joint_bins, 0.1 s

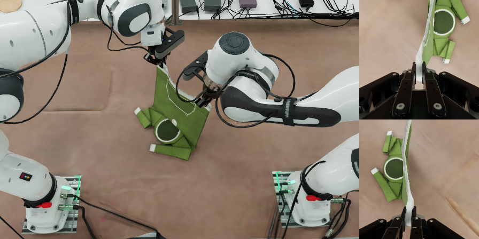R joints 34 -19 26 -133 4 124 15, 245 -99 315, 15 9 -98, 67 -74 3, 12. L joints -18 12 -28 -100 -1 114 91, 423 60 311, -6 -11 -99, -68 73 -4, 12. Camera -233 20 1125, 45 -2 -89, -3 -100 1

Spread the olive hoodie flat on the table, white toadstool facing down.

127 129 124 136 123 121 116 1 130 122 129 128 126 128 120 0
